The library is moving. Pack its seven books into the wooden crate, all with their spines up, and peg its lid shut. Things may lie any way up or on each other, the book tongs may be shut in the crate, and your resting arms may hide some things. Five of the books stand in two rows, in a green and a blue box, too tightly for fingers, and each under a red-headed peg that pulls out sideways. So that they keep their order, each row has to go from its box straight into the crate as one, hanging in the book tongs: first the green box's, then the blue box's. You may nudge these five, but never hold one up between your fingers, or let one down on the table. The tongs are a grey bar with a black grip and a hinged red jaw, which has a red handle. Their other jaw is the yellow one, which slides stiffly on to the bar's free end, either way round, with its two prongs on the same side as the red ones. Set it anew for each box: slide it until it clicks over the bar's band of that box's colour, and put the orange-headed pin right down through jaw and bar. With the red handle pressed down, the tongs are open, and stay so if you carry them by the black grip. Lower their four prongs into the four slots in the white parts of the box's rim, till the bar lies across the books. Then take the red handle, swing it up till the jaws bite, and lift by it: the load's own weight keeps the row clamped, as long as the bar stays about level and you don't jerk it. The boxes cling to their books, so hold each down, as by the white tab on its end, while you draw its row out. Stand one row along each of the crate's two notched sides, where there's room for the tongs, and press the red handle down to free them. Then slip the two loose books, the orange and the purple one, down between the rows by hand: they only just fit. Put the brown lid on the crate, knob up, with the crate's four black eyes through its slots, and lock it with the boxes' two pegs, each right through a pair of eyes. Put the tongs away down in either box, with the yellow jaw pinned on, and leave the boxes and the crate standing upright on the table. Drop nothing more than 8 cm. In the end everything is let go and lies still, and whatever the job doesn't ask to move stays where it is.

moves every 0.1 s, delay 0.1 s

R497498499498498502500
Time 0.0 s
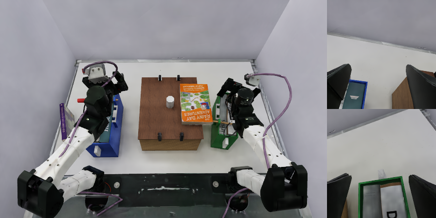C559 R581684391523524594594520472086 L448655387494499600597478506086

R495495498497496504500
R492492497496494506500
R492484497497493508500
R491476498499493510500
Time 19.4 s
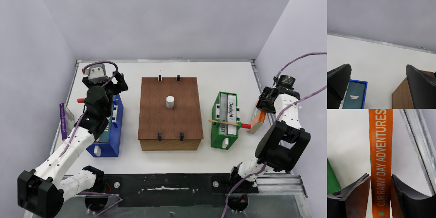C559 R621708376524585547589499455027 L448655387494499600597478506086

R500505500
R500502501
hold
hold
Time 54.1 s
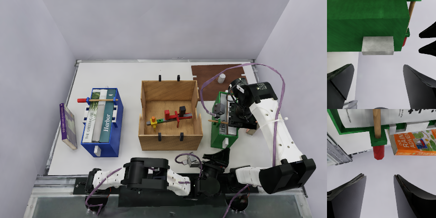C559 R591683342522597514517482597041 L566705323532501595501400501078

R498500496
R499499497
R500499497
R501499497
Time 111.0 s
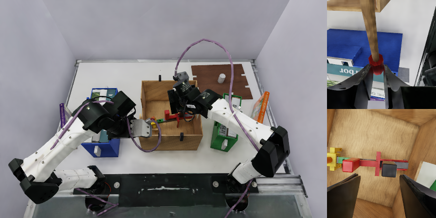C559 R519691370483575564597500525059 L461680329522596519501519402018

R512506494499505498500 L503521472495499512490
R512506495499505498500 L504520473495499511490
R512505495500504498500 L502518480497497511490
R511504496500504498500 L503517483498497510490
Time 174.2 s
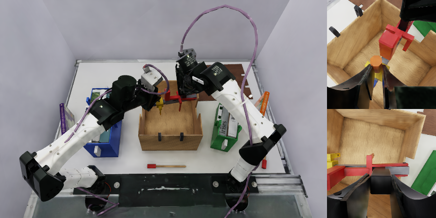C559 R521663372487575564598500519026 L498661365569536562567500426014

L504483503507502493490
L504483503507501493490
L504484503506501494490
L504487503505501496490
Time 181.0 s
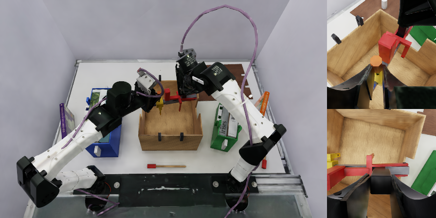C559 R521663372487575564598500519026 L498659364572524565567499426014

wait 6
L500503500
L500505501
L500506501
L500505501
L500504501
L500504501
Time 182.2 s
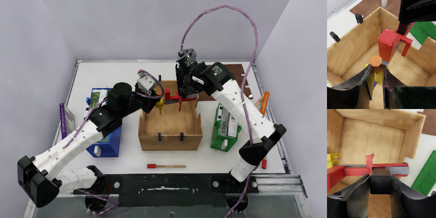C559 R521663372487575564598500519026 L498662364572525565567499426014

L500504501
L500504501
L500505500
L500505500
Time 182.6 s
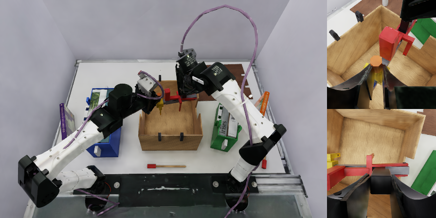C559 R521663372487575564598500519026 L498664364571525565568499426014

L500506501
L500506501
L500505501
L500505501
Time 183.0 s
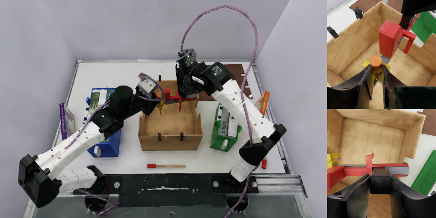C559 R521663372487575564598500519026 L498667364571526565568499426014

L500502500
L499501500
hold
hold
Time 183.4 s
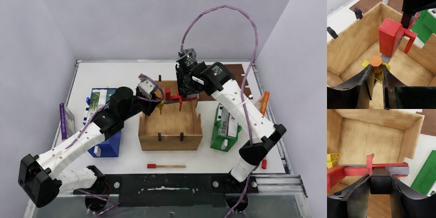C559 R521663373488575565598500519026 L498667365572524565568499426014

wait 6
L499501499500500501523
L500501499500500501523
L500501499500500501521
R502499501
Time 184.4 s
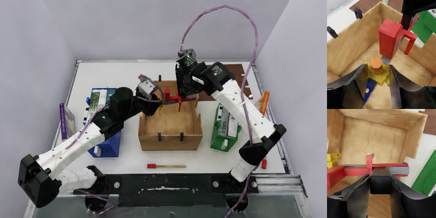C559 R520664372486576564598501520026 L498667365572524565568499426036

R502499501
R502499501
R502499501
R516494508502506499490 L494496495
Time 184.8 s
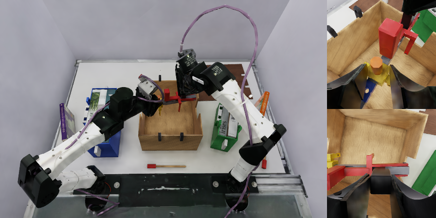C559 R520664372486576564598501520026 L498668364571525565568499426036

R529489514504510498490 L489494491
R531488515505511498490 L488493490
R538480510505510499490 L486494489
R539471502504508501490 L487498489
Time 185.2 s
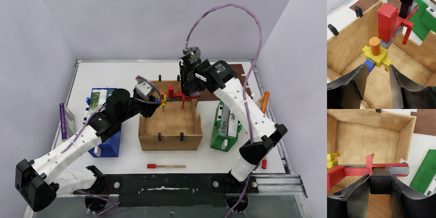C559 R527663376492575566599500512026 L495664361572523566568500426036

R542465497504506502490 L487502488
R533470495503504501490 L490504492
R532478486 L494503496
R532486479498498500490 L497505500
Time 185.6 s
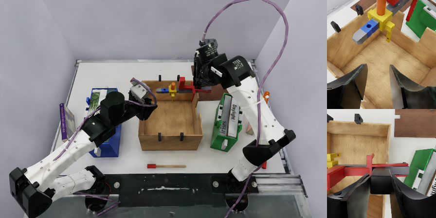C559 R538653377496571571600503503026 L492663358572523566568500426036

R538490476496497499490 L499506501
R531493481496497499490 L499505501
R532500479495498498490 L500505501
R529508479494498498490 L500504501
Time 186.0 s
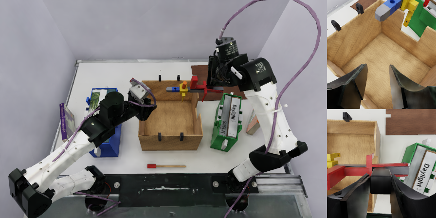C559 R549648372496570571600504502026 L492664358571524566568499426036

R534512477493499498490 L500503501
R528511481493499497490 L501502501
R530508483494501497490 L501502501
R530508485494501498490
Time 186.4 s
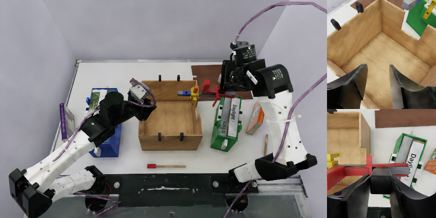C559 R560648366499571570600503498026 L492665358572525565567500426036

R537510484493504498490
R530510486493503498490
R529513487494504498490
R529518489494505498490
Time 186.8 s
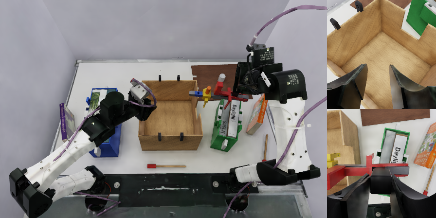C559 R571647362506572569599502489026 L492665358572525565567500426036

R536522491494508499490
R529517496496506498490
R526516499498505499490
R521516503498502499490
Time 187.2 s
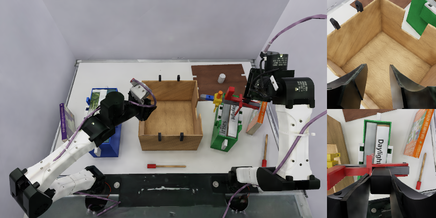C559 R582652358515575565598500478026 L492665358572525565567500426036

R523517504498503500490
R523515505498503499490
R514512507
R507513508
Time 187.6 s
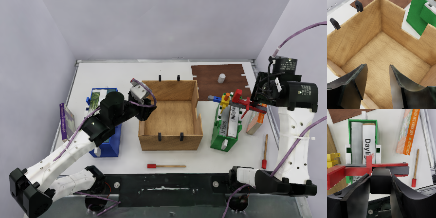C559 R590655356520575562596498471026 L492665358572525565567500426036

R502515508500497501490
R501516507500497501490
R500515507
R501513508
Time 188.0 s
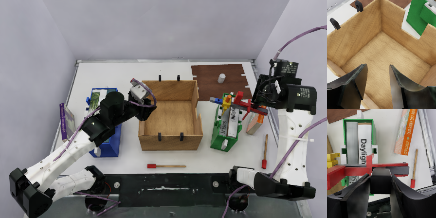C559 R591659356520576562596498471026 L492665358572525565567500426036

R501513509
R502514508499498501490
R501512508
R500509508
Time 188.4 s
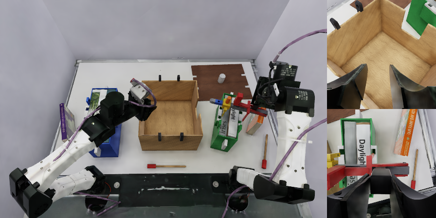C559 R592661356521575562595498470026 L492665358572525565567500426036

R499507507
R498506507499497501490
R498507506499497501490
R498506505
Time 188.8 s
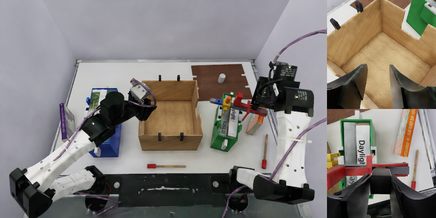C559 R592661357520575563596499471026 L492665358572525565567500426036

R499505505
R500503503
R500502503
R500502502
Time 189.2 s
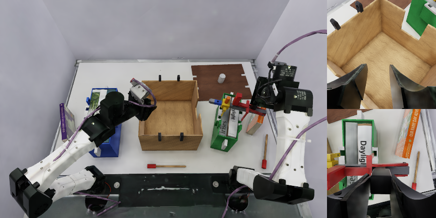C559 R592662358519575563596499473026 L492665358572525565567500426036

R500502501
hold
hold
hold
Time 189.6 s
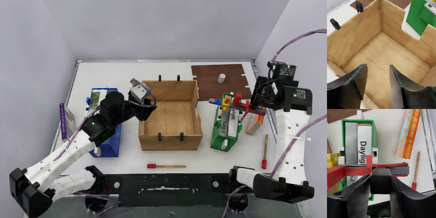C559 R592663358518576563596499473026 L492665358572525565567500426036

hold
R500503500
R500506501
R500506501
R499506501
R499505502
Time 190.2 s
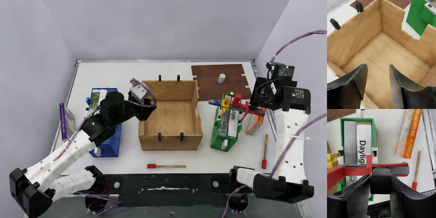C559 R592665358518577561596499473026 L492665358572525565567500426036

R499504502
R500504501
R500502500
R499503499
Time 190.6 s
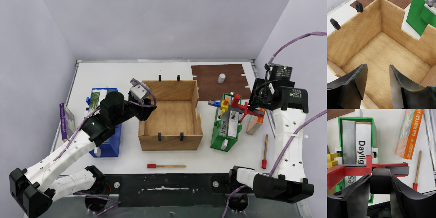C559 R592668359518578561596499473026 L492665358572525565567500426036

R499503498
R499503498503500499490
R499503498503501499490
R499504499503501499490
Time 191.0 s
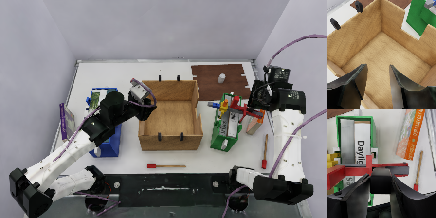C559 R592670359518578560596499473026 L492665358572525565567500426036

R499504498503501499490
R499502498503501499490
R500502498503501499490
R500502499503501499490
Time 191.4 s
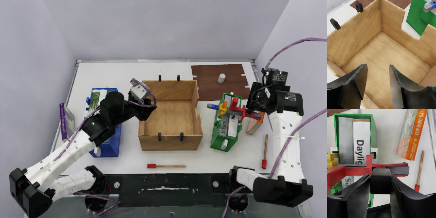C559 R592673359518578560596499473026 L492665358572525565567500426036

R500502499503501499490
R500503499503501499490
R500503499503501499490
R500501498503501499490
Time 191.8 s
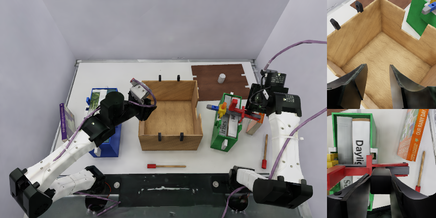C559 R592676359518578560596499473026 L492665358572525565567500426036

R500502498503501499490
R500502499503501499490
R500502499503501499490
R500503498503501499490
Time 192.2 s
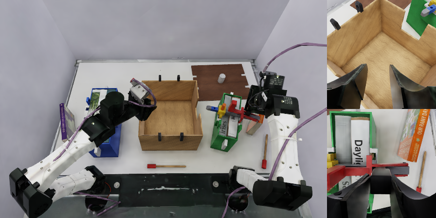C559 R592678359518578560596499473026 L492665358572525565567500426036

R500503499503501499490
R500502498503501499490
R500502498
hold
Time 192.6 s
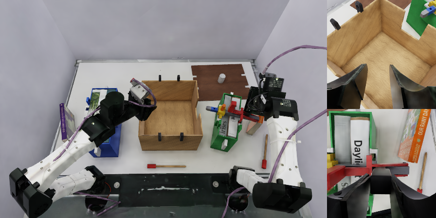C559 R592679359518576562596499473026 L492665358572525565567500426036

R500502499
R500502498
R500502498
R500501498
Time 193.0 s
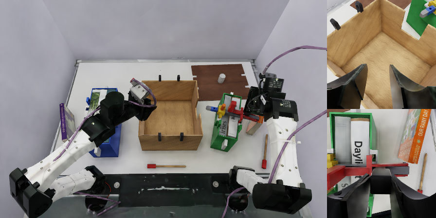C559 R592679359518576563596499473026 L492665358572525565567500426036

R500502498
R500502498
R501502498
R501502499
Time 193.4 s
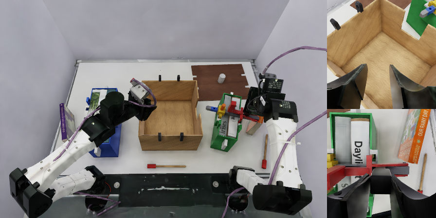C559 R591679359519575563596499473026 L492665358572525565567500426036

R501502499
R501502499
R501502499
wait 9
R500501499499500500523
R500501499499500500523
R500501499499500500521
hold
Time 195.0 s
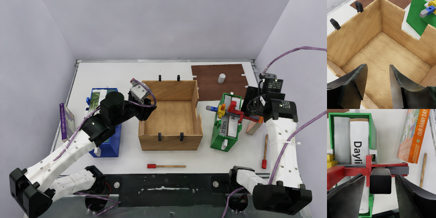C559 R592679359519576563596499472047 L492665358572525565567500426036

hold
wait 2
R498486495 L510492504505504504500
R497471492 L521484507511507508500
R495461491502499500500 L531477510517511511505
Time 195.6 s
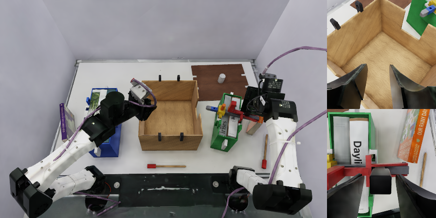C559 R592678358519576562596499472047 L493666359572526565566502425036

R494456493505499499500 L537467510522513511505
R491469493506498498500 L538464506525514510507
R491480495507498497500 L539463504527515509500
R492486498509499496500 L543467502528515508505
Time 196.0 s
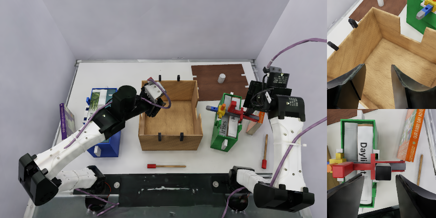C559 R590668358519573566597499474047 L504661361577525558554523419043

R494485500511500495500 L546469502528515507500
R495487503512500495500 L548472501528514504507
R496488507513500495500 L549472500527514502505
R498489508511501496500 L540472499523511500500
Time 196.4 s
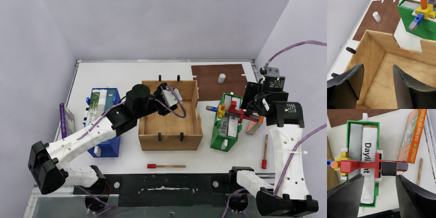C559 R587666358520567572597496476047 L518660361584521551539544419050

R499488508512501496500 L541470495524511499500
R499486509512501497500 L543469491525512498500
R499488508511501497500 L537471491522510497500
R498487508512501497500 L535475485523511498507
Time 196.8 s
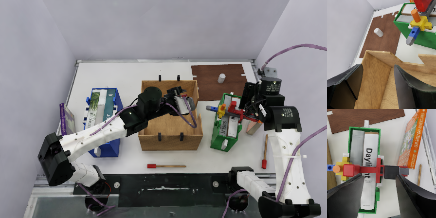C559 R586665359522561576597495476047 L530659359589514544528559424050

R497487508512501496500 L533476480524512498507
R497488508513501496500 L531478471526515497507
R497486508514501496500 L528484464527517497500
R498486508514502496500 L523495459525517498506
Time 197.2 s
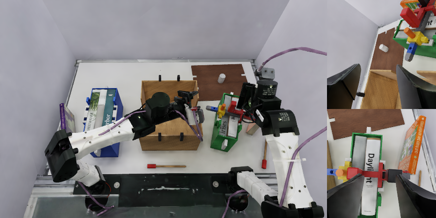C559 R585664361524554581597493477047 L538655353593506536520573435058

R498485508514502496500 L520505456523515499505
R498486508513502497500 L518505459520513499500
R499487507512502498500 L517506460518510499506
R499488506511502498500 L515509462516507499505
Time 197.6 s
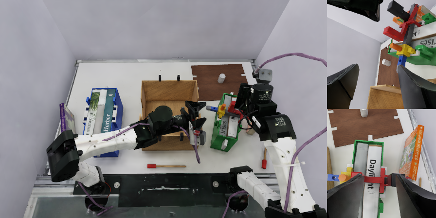C559 R584663362525547585597491476047 L543660341597502524511584447064

R499488506511502498500 L515516461515505500500
R499489505510501498500 L511515473512503501500
R499489504510501498495 L509520480512501501505
R498490504511501498495 L507522484512500501505
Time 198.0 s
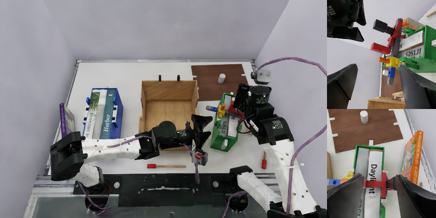C559 R583663364527542587596491475046 L547666329599502516505590456068

R497490504511501498500 L506526483512499501500
R495492503512501498500 L507527482511500501500
R495491503513502498500 L506522487511500500500
R493493502514502498500 L506516494510500498500
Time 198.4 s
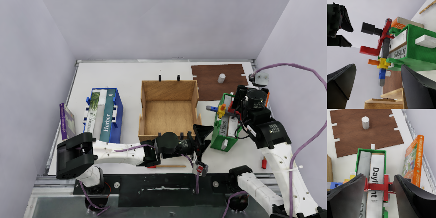C559 R581664364526535590596491475043 L549677324599505516501593464071

R493493502515503499500 L507515496510500498500
R493494501515503500500 L508516495510501498505
R493494500516503501500 L509517494510502499505
R493496499516503502500 L509517495510502499500
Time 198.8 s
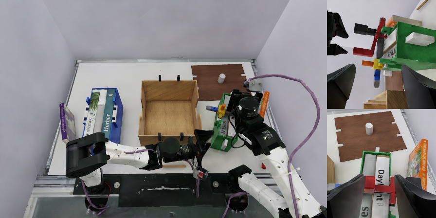C559 R577666364526526593596492475043 L551684324599505516500596472076

R493498498516503503500 L509516496509502499500
R493498498516504503500 L509516497509502499500
R493499498515504504500 L510517498510503499500
R497494499512504503500 L509518499510503498500
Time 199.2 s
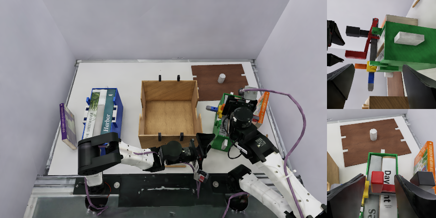C559 R573670363526516595597496474043 L553691325599505516498598479076

R501491500509504503500 L509518499510503498500
R504488501507503502500 L509517501510504498500
R503490500505502501500 L510514501510504498500
R502494500503501500500 L510512502510504497500
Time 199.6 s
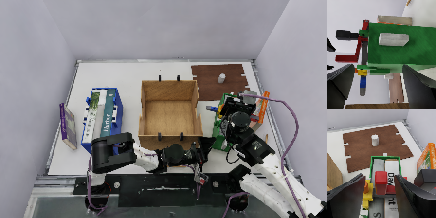C559 R573668364528511595596500472043 L555700324599506514496599487076

R502495500 L510508503509504497500
R501497500 L510502505508503496500
L510493504506503495500
L510488503506503494500
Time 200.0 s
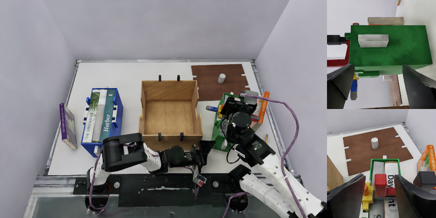C559 R574667364529509595596501471043 L556707325599508513493599492076

L510489503505503495500
L510493503505503496500
L510497504505502497500
L510499504505502497500
